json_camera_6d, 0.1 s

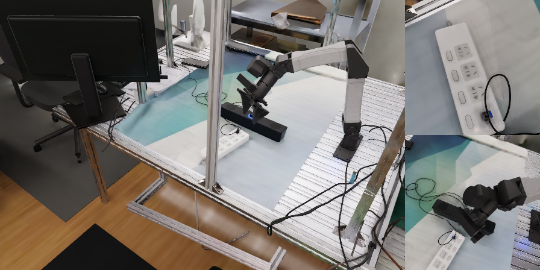R 194 -75 1333, -57 77 30, -39 -57 72, 74. Camera 914, 0 -77 -64
{"arm": {"position": [0.194, -0.075, 1.333], "rotation": [-0.724, -0.288, -0.627, -0.395, -0.572, 0.719], "gripper": 0.074}}

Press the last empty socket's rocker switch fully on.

{"arm": {"position": [0.206, -0.087, 1.331], "rotation": [-0.699, -0.308, -0.645, -0.404, -0.575, 0.712], "gripper": 0.074}}
